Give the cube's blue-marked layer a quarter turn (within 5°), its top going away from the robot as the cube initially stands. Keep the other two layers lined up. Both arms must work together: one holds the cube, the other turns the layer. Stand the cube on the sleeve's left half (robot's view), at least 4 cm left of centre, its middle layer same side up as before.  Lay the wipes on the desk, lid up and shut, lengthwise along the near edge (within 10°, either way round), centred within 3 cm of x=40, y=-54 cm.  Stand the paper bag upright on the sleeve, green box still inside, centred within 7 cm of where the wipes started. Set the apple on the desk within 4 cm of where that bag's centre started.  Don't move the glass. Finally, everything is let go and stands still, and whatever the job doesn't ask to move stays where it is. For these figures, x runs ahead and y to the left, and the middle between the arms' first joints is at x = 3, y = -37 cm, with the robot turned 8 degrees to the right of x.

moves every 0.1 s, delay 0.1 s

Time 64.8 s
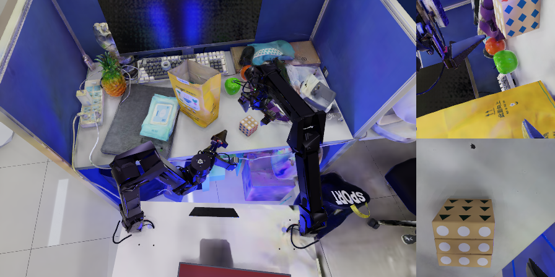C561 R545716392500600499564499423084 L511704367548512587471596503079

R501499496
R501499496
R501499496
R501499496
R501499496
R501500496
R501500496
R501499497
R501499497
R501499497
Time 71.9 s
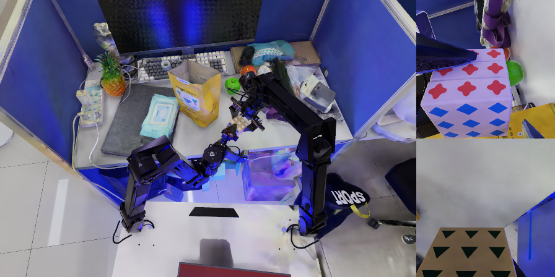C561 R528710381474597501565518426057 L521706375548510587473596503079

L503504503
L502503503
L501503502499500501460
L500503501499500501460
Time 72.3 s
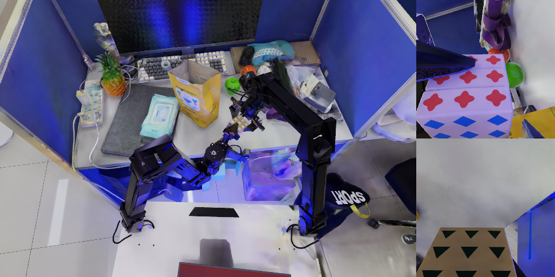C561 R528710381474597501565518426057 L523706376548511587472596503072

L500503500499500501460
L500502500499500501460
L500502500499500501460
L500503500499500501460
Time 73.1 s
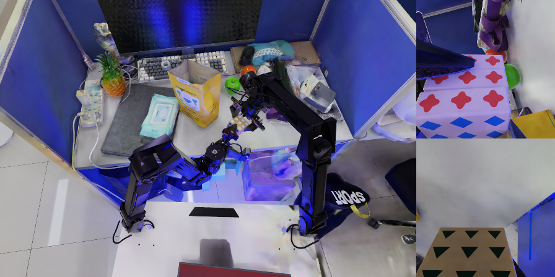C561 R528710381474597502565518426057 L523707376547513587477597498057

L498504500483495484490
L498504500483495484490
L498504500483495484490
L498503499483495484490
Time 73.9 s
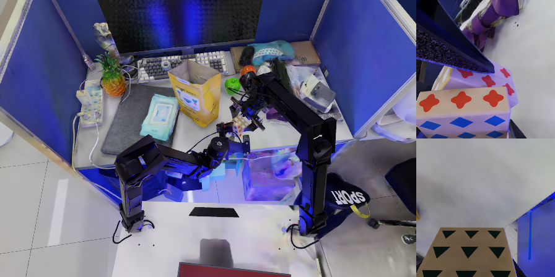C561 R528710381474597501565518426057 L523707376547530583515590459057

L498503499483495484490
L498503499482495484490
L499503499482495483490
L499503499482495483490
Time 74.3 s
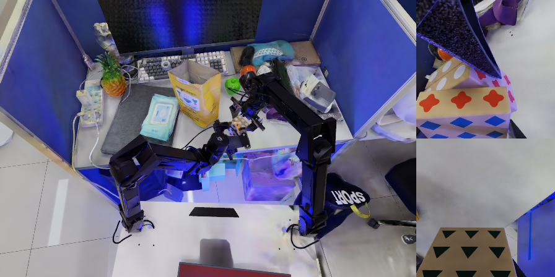C561 R528710381474597501565518426057 L523707376549538578534574443057

L499503499483495483490
L499503498483495484490
L499503498483495484490
L499503498482495483490
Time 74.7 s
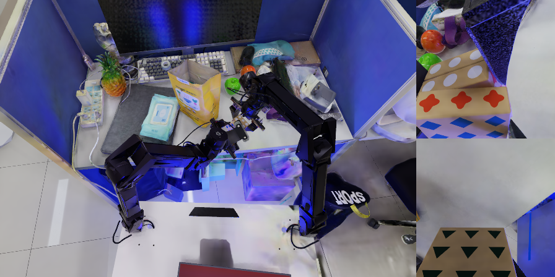C561 R528710381475597502565518426057 L523708376553543573550553431057

L499503499483495484490
L499503499484495485490
L498502499487496489490
L498502499490496491490
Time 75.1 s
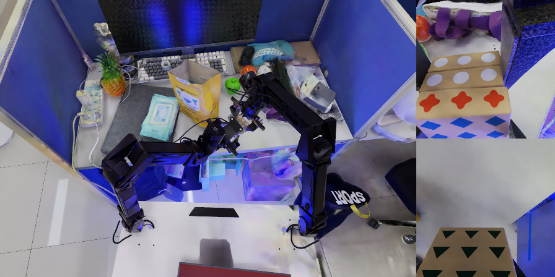C561 R529710381475597502565518426057 L523708376559547566561529426057

L498502499494497496490
L498502500496497498490
R499499500500500500525 L497502500498498500490
R499499500500500500525 L497502500
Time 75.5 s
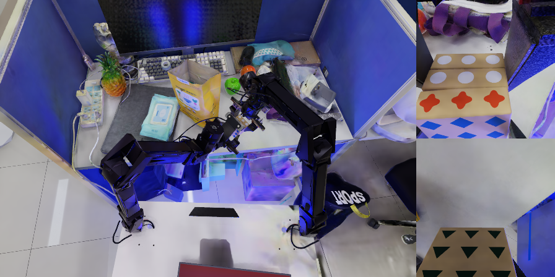C561 R528710381475597502565518426058 L523708376560547565564520426057

R500500500500499500521 L497502500
R503501501501499498505
R503501501
R503502501501499498500
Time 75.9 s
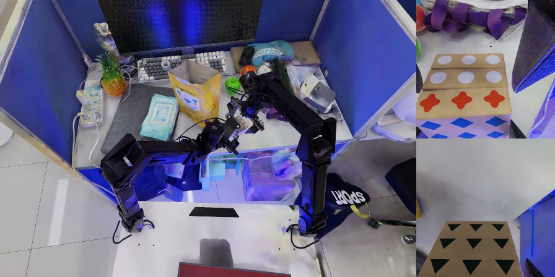C561 R527709380473596501564519425080 L523709375559549564564520426057

R504502501501498498500 L499499501
R504502501501498497500
R504502501502498497500
R504502501502499497500
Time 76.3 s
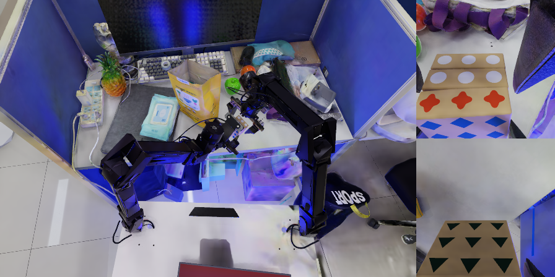C561 R527709380472596501563519425080 L523709375559549564564520426057

R504502501501499497500
R504502501501498497500
R504502501501498497500
R505502501501498497500
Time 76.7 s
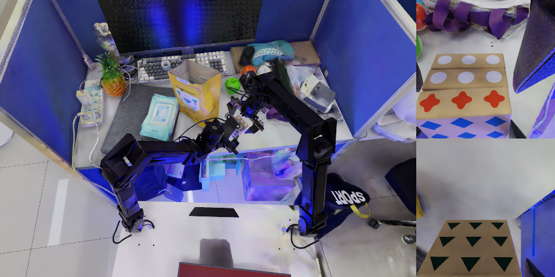C561 R527709381472596501563519425080 L522709375559549565565520426057

R505502501501499497500
R505503500501498497500
R504503500501498497500
R504503501501498497500
R505503501501499497500
R505503501501499497500
R504503501501498497500
R504503501501498497500
R505503501501498497500
R505503501501498497500
R504503501501498497500
R504503500501498497500
R504503500501498497500
R505503501501498497500
R505503501501498497500
R504503501501498497500
R504503500501498497500
R504503500501498497500
R513496506501499497500 L494498494
R521490510501499497500 L489497488
R528487510504496496500 L480495482500499500490
R531489506506494494500 L474495478500498500490
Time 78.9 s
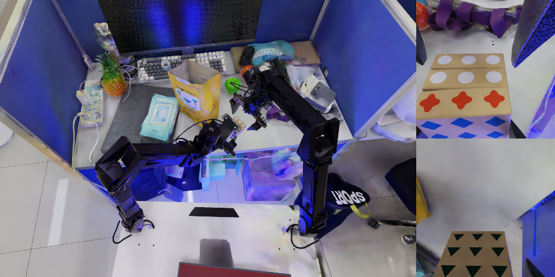C561 R531705383471596503563521425080 L519707373559548565565520427057

R522493502505494494500 L481497485
R516496497507493494500 L477498491500494499490
R514500493510492493500 L469500493500491499490
R514499493513491492500 L461497494500488498490
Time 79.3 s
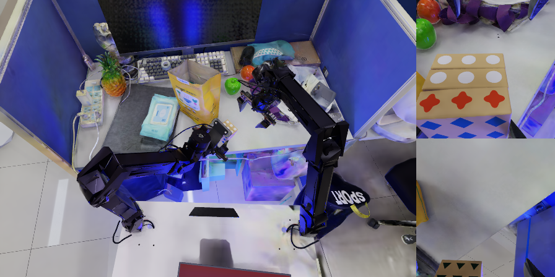C561 R537702382474596507567523429080 L510705368556547568569520430057

R510499498511493493500 L473497497500491499490
R510500499510493493500 L472499497500490499490
R513501497511492493500 L466501496500489499490
R514499495513491492500 L460500496500488499490
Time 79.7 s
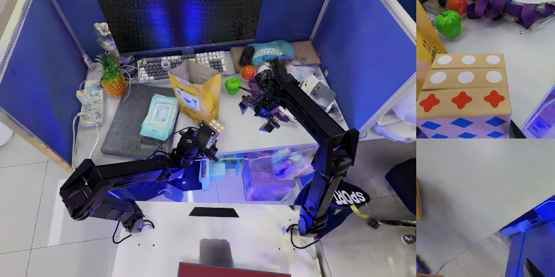C561 R540701379478596516573528437080 L498703366549543576578518440057

R511499498511493493500 L471500498500491499490
R510500498511493493500 L471502498500491499490
R512500497512493493500 L466503498500489499490
R513498496514492492500 L459503499500487499490
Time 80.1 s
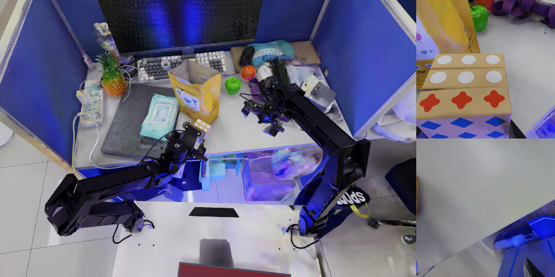C561 R542701376480595526579531447080 L486701366540541582585516451057

R511498500511494493500 L471503500500491500490
R511499499511494493500 L472505500499491500490
R512500497512493492500 L467506501499490499490
R513498496513492492500 L460506502500488499490
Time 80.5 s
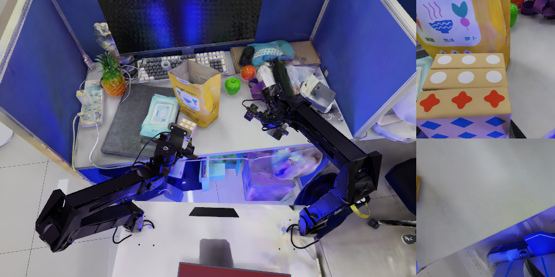C561 R545700373482592536584533456080 L474701367529538588592515463057

R510498500511494493500 L471506501500492500490
R511499499511494493500 L473507502499493499490
R512499497512493492500 L468507503499492499490
R513498496513493491500 L462508504500490499490
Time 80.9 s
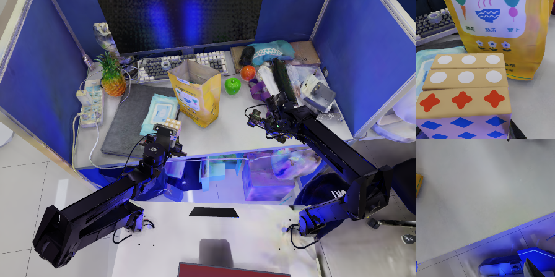C561 R548699370483587545588534467080 L461702368519536591596513475057

R510498500511495493500 L474507502499493499490
R511498500511495493505 L475506503500494499490
R512498498512494492505 L470505504500492498490
R513497496514493491500 L463507504500490498490
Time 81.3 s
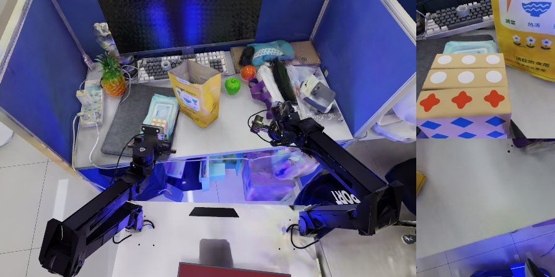C561 R550698367483582554591534478083 L448703370508536593599510488057

R510498499511495492500 L474504503501494499490
R510497500511495493500 L475504504501494499490
R512497498512494492500 L471504505501493499490
R513497496513493492500 L464505505501490498490
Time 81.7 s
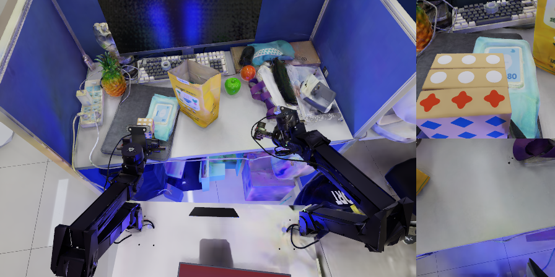C561 R552697364482576563594531489084 L436705372498534594600507500057

R511497499511496493500 L474504504500494499490
R511497499511496493500 L475505505501494499490
R512497498512495492500 L471507506501493498490
R513497496513494491500 L465508507501491498490
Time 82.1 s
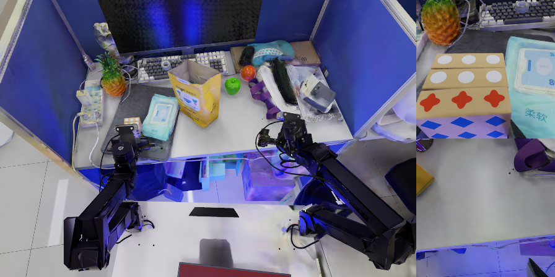C561 R555696361480568570596528500084 L424707374487534593599505512057

R510497499510496493500 L476505505501495499490
R510497499510496493500 L479508508501496500490
R510497497512495493500 L476513511502495500490
R511497495513494492500 L471516512502493500490
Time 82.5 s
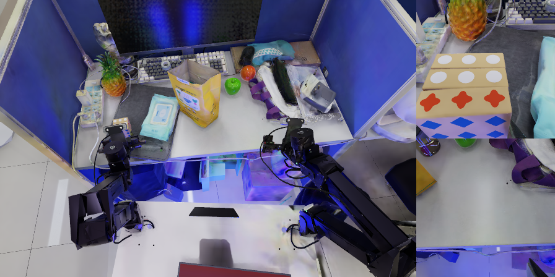C561 R558695359479560577597523509084 L413711376478535591597503522057

R509496498510495493500 L479507511503495500490
R509496498511495493500 L488509509503498500490
R509497496512495493500 L493514506502499500490
R510497496511495493500 L494517504
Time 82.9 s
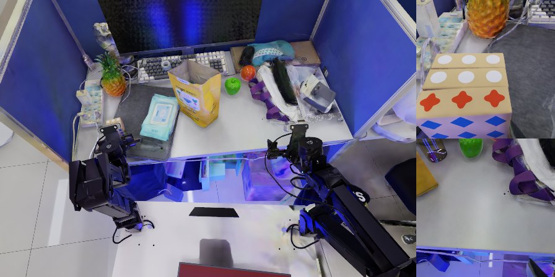C561 R561694356476551583597516518084 L406717380472533590596502529057

R508497498509496494500 L496513503501499500490
R505498500506498495500 L498507502
R506499499507497494500 L500505501
R508498499508497494500 L501505500
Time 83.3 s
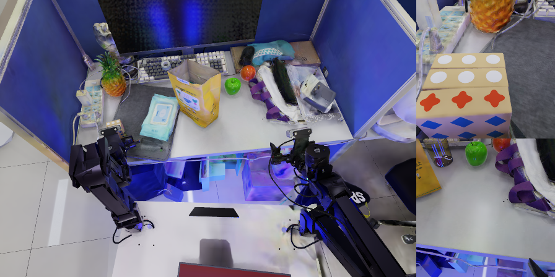C561 R563693354473544585596511525084 L404721381471533590595502530057

R508498498509497494500 L501507500
R507498498508496494500 L501507500
R507498497508496494500 L501508500
R505498499506498495500 L501506499
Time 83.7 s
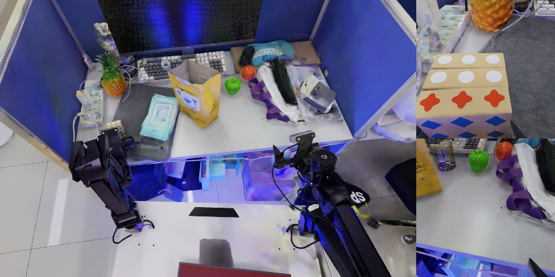C561 R565692352470538588595505530084 L404722381471532590595502530057

R503499501504499496500 L501505499
R504500503502501497500 L501506499
R504500503501501497500 L501505499499501500516
R503500503501501497500 L501504499499501500516
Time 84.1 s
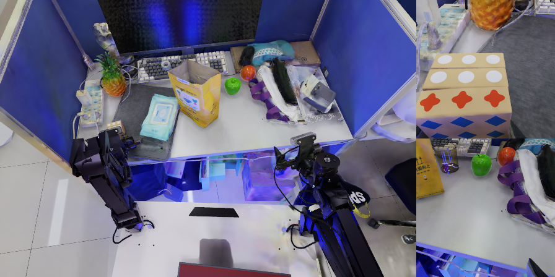C561 R565692351469536588595503532084 L404723381471532590595502530057

R503500503501501497500 L501503500499501500514
R503500503502502497500 L501505499
R503500503502502497500 L502506498
R504500504501502497500 L502507498
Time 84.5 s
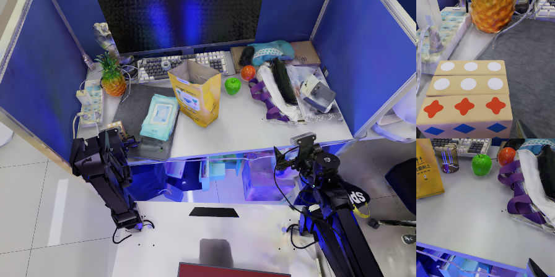C561 R565692351469535588594503533084 L404723381470531590595502531071

R505500504501502497500 L502506498
R504500504501502497500 L502506498
R504499503502502497500 L502507498
R504499503502502497500 L503507498
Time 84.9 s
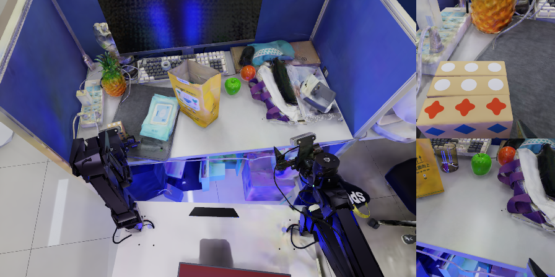C561 R565692351469536588595503533084 L404722381470531590595502531071

R504499504502502497500 L503507498
R504500504501502497500 L502507498
R505500504501502497500 L502507498
R505500503501502497500 L503507498
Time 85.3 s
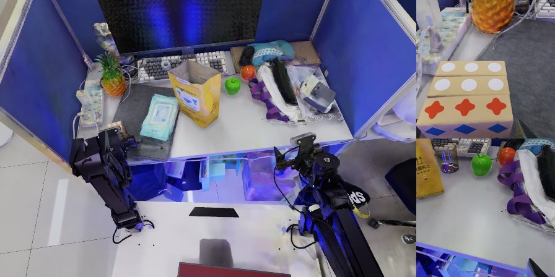C561 R565692351469535588595502533084 L404722381470531590595502531071

R504500503501502497500 L503507498
R503500503501501497500 L502507498
R504500503501502497500 L502507498
R503500503501501497500 L502507498
R504500503501502497500 L502507498
R504500503501502497500 L503507498
R504500503501502497500 L503507498
R504500503501502497500 L502507498
R504500503501502497500 L502507498
R505500503501502497500 L503507498
R505500503501502497500 L502507498
R503499503 L502507498
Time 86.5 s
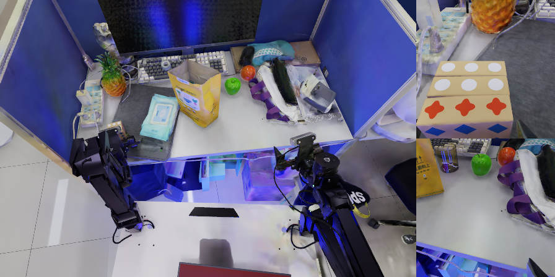C561 R565692351469536588595502533084 L404722381470531590595502531071

R503499503 L503507498
R503499503 L503507498
R503498502 L502507498
R503498502 L502507498
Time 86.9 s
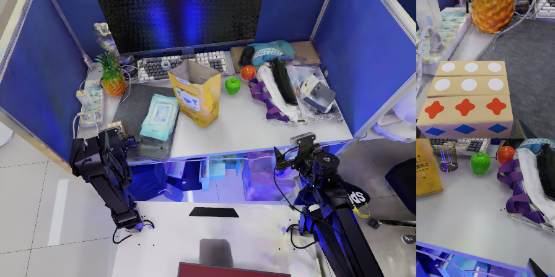C561 R565693351469536588595502532084 L404722381470531590595502531071

R503498502 L503507498
R503499502 L503507498
R502499502 L502507498
R502499502 L504501491
R503499503 L508495485
R503499503 L512492480496504503500
R503499502 L515492477493506506500
R502498502 L519494479490511511494
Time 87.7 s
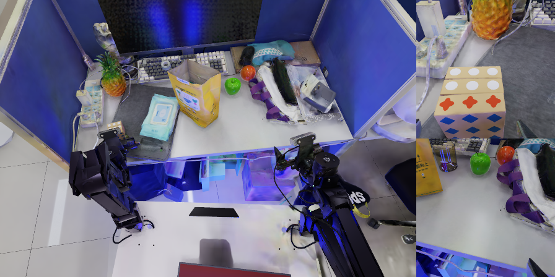C561 R565693351469536588595502532084 L406716376471528591596504529071

R502498502 L520498481488513514494
R503499502 L522501482486515516491
R503499502 L521501482486515517494
R502499502 L521502482486515517492
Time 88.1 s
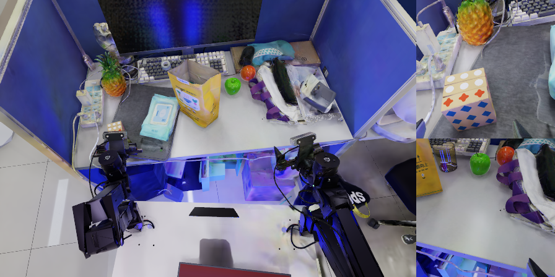C561 R565693351469536588595502532084 L411709370478528593596524515063

R502499502 L521501483486515516494
R502499502 L521500485487515516493
R503499503 L520501487487515517495
R503499503 L519504491488515517495
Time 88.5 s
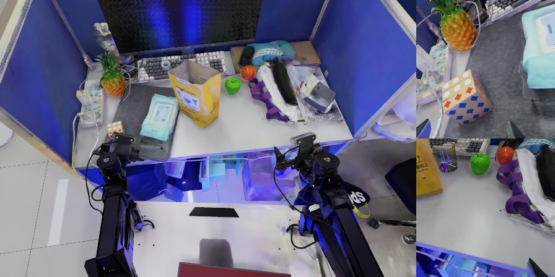C561 R565693351469536588595502532084 L418704364486532594589545497055

R502499502 L518504494489515517500
R502498502 L516505499491516517500
R502498502 L515507503492516517500
R502498502 L515509507492516517500
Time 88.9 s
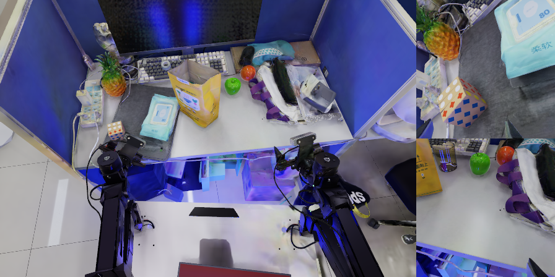C561 R565693351470536588595502532084 L423704363495538592575563478053

R503498502 L515508509493516518500
R503499502 L514506510494517518500
R503499502 L513505510495517518500
R503499502 L514506510495517518500
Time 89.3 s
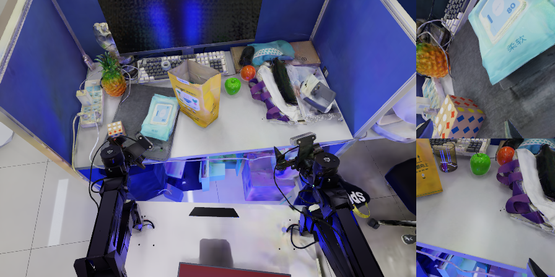C561 R565693351469536588595502532084 L427706366502544590554575462053

R502499502 L514506509495516518500
R502499502 L513507509495516518500
R502499502 L512507509494516518500
R502499502 L512507509494516518500
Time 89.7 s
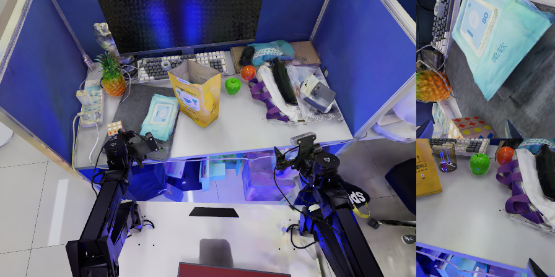C561 R565692351470536588595502532084 L432707369509549587528582450053

R502499502 L513508508494516518500
R503499502 L512509507494514516500
R503499503 L510509505494512514500
R502499502 L508508504494511512500
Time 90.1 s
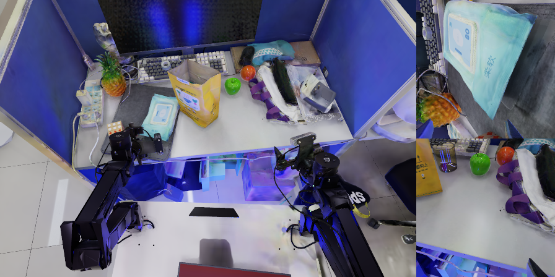C561 R565693351470536588595502532084 L436708373513555583501583445053

R502499502 L505508501495507507500
R502498502 L505508500496506507500
R502499502 L506508501495507508500
R502499502 L507508503495509509500
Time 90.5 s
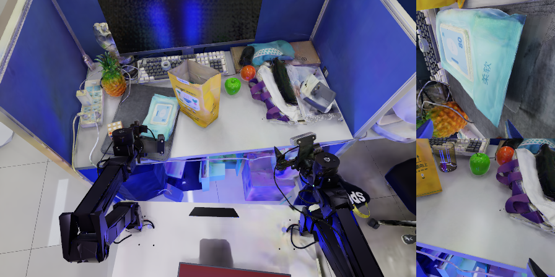C561 R565693351470536588595502532084 L438709375514558580488581443053

R502499502 L507508502495509509500
R503499502 L505508499496506505500
R503499502 L503507498496503502500
R502499502 L502506498497501501500
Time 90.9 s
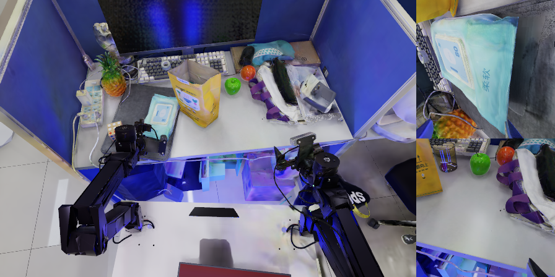C561 R565693351469536588595502532084 L439710376515561578477579443053

R502499502 L502506497497501500500
R503499502 L502506497497501500500
R502499502 L502506497497501500500
R502499502 L502506497497501500500
R502499502 L502506497497501500500
R502499502 L502505497497501500500
R503499503 L502506497497501500500
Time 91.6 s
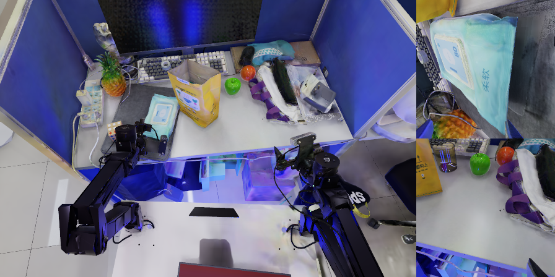C561 R565692351469536588595502532084 L440710376515561578476579443053

R503499503 L501505498
R502499502 L501504498
R502498502 L501504498
R503498502 L501504498
R503498502 L501504498
R502499502 L501504498
R502499502 L501504498
R502499502 L501503499
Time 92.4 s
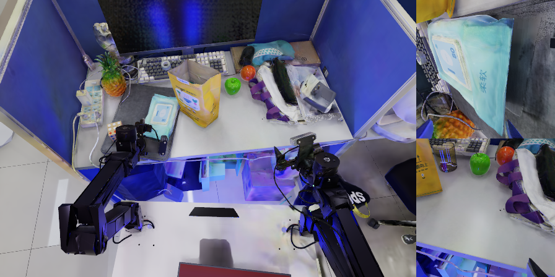C561 R565693351470536588595502532084 L440711376515562577476578442053

R502499502 L501502499
R503499502
R503499502
R502499502
R502499502
R502499502
R502499502
R502499502 L501506501
R502499502 L502513501501501500500
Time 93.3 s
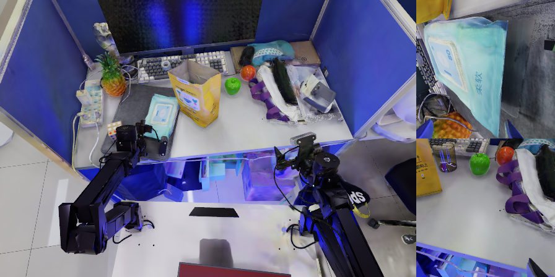C561 R565692351470536588595502532084 L440712375515563576476577441053

R502499502 L504523504503501500500
R502499502 L505528507504500499500
R502499502 L505520518504500499500
R502498502 L504508528504499500500
